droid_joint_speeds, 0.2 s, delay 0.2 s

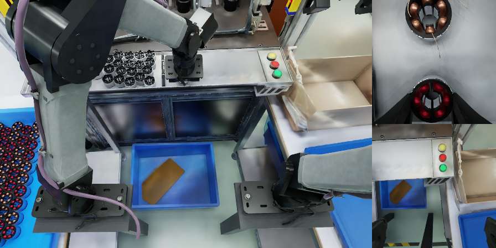R joints -13 74 91 -80 -6 -11, 272 -273 311, 46 1 -89, 0 -100 -1, 90. L joints -38 118 73 -28 -14 -38, 364 -4 23, 37 1 -93, 3 -100 0, 34. Camera -96 1 557, 48 -2 -88, -2 -100 1

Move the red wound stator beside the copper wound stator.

[0.00, 0.00, 0.00, 0.00, 0.00, 0.00, 0.00, 0.00, 0.00, 0.00, 0.00, 0.01, 0.00, 0.78]
